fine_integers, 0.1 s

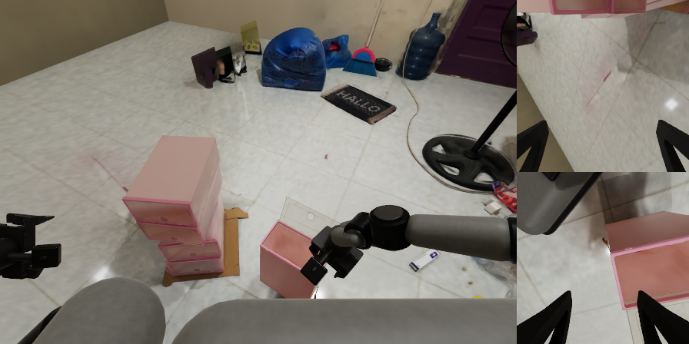R 342 -111 419, -6 7 -100, 73 68 0, 53. L 371 557 514, 74 -9 -67, -66 7 -75, 89. Base. Camera 65 60 1047, 69 0 -72, 0 -100 -1
34169,-11109,41866,-12199,-28108,-590,5302,37054,55736,51421,-16394,18312,-8266,8936,0,0,0

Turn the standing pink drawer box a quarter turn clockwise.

34160,-11113,41852,-12203,-28102,-593,5396,37065,55711,51422,-16390,18318,-8267,9000,861,-375,11
